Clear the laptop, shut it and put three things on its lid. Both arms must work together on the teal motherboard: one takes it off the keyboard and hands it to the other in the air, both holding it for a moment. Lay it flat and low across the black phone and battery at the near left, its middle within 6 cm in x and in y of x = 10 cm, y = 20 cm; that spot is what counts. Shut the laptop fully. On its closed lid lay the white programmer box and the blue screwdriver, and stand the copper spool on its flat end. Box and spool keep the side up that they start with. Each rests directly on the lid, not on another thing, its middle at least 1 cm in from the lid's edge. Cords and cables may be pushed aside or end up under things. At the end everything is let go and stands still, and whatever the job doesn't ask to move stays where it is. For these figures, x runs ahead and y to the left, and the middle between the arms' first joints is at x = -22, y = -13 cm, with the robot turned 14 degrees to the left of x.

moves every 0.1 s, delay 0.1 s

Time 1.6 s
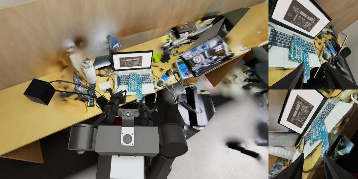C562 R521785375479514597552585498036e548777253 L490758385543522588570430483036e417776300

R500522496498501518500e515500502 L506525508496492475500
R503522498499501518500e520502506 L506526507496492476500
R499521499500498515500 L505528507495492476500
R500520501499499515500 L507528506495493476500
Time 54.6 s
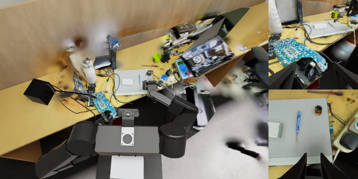C562 R533777411496581558600501506025e597742345 L461778343525526593597500475067e383753272

done
